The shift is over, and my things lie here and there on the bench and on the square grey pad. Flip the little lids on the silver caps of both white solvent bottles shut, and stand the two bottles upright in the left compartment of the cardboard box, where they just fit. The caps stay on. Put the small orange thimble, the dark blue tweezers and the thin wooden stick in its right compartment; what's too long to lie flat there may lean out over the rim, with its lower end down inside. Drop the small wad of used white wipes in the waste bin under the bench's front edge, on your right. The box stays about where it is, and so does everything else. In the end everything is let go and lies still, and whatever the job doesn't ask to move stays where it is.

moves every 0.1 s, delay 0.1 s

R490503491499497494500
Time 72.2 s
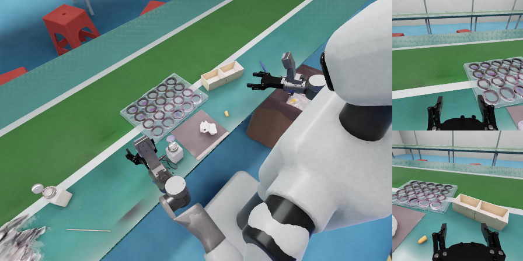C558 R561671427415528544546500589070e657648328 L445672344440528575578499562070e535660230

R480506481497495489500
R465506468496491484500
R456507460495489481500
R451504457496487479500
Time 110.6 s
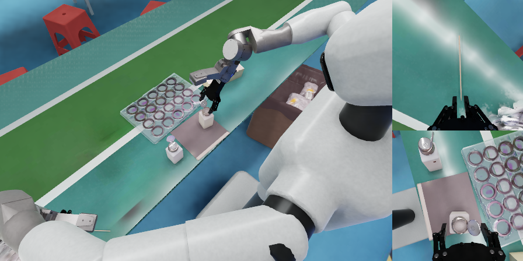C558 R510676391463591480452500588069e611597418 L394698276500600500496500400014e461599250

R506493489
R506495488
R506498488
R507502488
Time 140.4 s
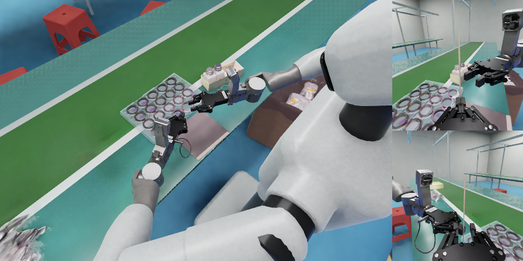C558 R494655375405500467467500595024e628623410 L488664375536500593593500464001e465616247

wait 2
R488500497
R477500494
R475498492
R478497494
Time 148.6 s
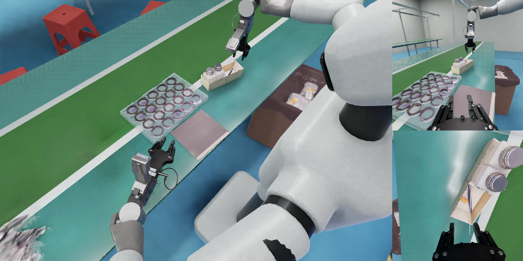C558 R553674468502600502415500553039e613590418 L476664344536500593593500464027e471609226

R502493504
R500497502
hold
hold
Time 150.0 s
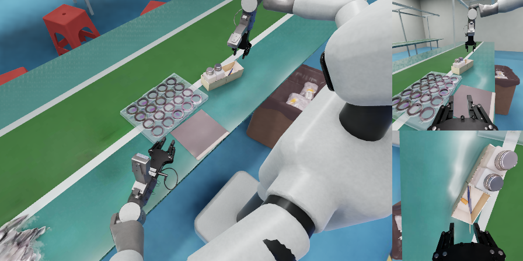C558 R553672468500600500416499554039e614587418 L476664344536500593593500464027e471609226

done
